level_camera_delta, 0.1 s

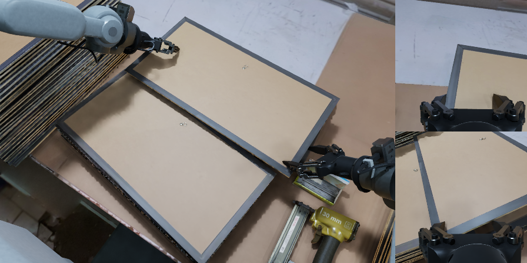R 262 695 308, -49 70 52, 83 18 53, 89. L -97 689 695, 46 70 55, 84 -15 -52, 89. Camera 823, 0 88 48, 100 0 0

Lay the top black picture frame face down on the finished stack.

R512498534502497501500 L533501517500501497500
